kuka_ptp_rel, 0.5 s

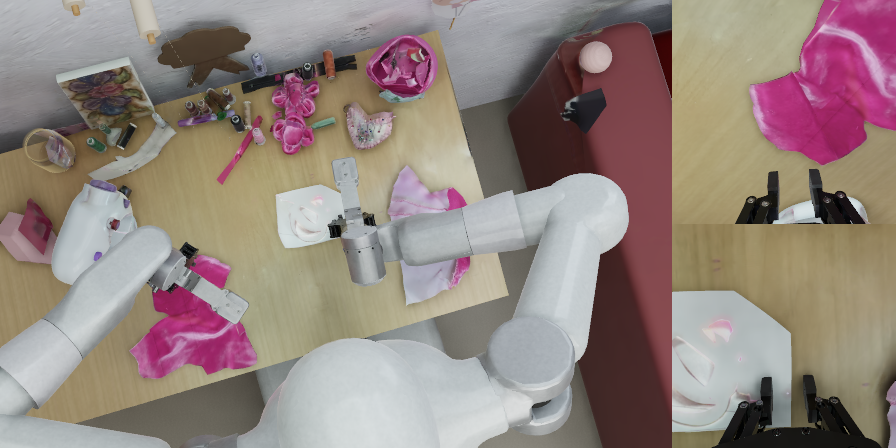R joints 54 35 -99 -113 118 -4 -76, 325 -85 19, 37 -3 -93, -7 -100 0, 24. L joints -104 57 128 -117 0 8 -63, 313 228 125, 0 0 -100, -66 75 0, 24. Camera 149 -8 1484, 12 -3 -99, -30 -95 0

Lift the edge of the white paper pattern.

R: PTP_REL {A1 3.31, A2 -0.96, A3 -4.37, A4 1.19, A5 2.15, A6 -2.59, A7 2.42}
R: GRIP(1.2)
L: GRIP(24.4)
